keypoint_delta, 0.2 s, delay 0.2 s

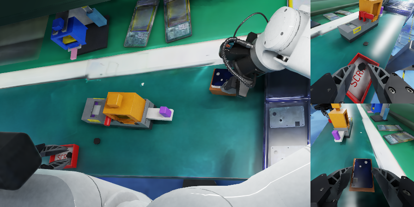R -189 766 413, -70 69 20, 28 1 96, 53. L -687 799 291, 65 67 36, 49 0 -87, 31. Camera 817, -41 82 41, 89 45 0

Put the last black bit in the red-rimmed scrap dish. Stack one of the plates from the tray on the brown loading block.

R500487500500500500500500500 L500482500503499497498500505
